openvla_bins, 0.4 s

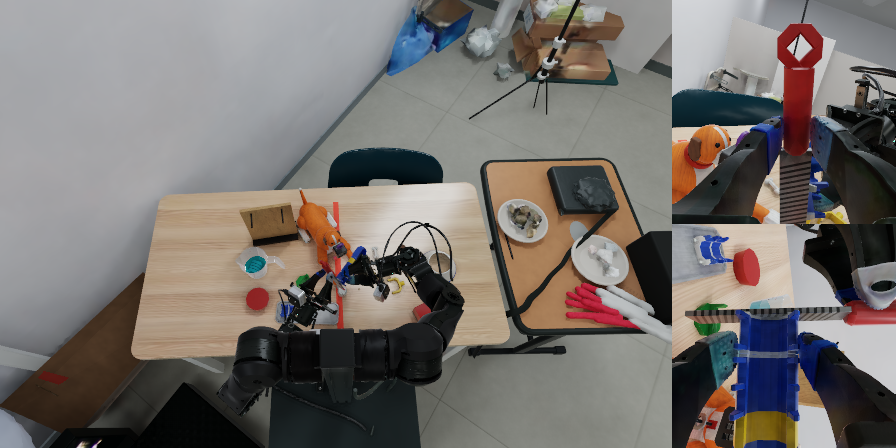R 27 158 1165, -95 28 16, -29 -55 -78, 38. L -24 136 1106, 50 -86 12, 77 37 -52, 17. Camera 1276, -1 -46 -89

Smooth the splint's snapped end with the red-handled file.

128 128 128 128 128 128 0 131 134 137 130 129 125 0
